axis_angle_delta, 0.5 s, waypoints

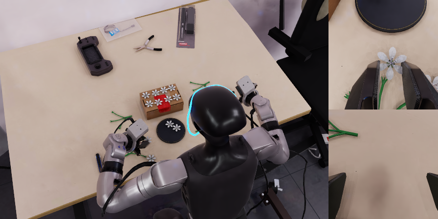R 336 -288 43, 91 13 -40, 22 -95 20, 82. L 238 126 42, 19 -68 -71, -96 -28 1, 22. Camera -301 267 1070, 52 -20 -83, -36 -93 0

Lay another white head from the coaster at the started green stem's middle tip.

right position: 0.0 0.0 0.0
left position: 0.3 -0.8 -2.0; rotation: 0.56 -0.04 0.83 0.3; gripper: 1.2
